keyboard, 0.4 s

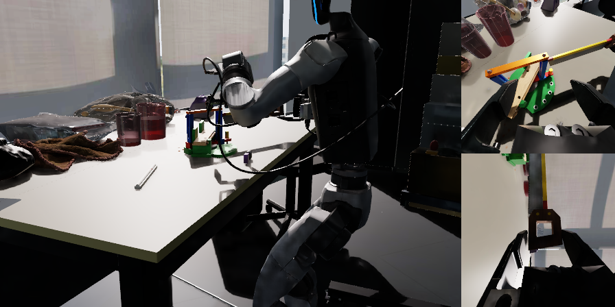R 159 213 1383, -99 2 16, -2 -100 2, 52. L -18 185 1179, -23 58 78, 96 0 29, 81. Camera 312, 0 26 97, 100 0 0

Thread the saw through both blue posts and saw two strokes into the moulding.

R> a6 s4 x40
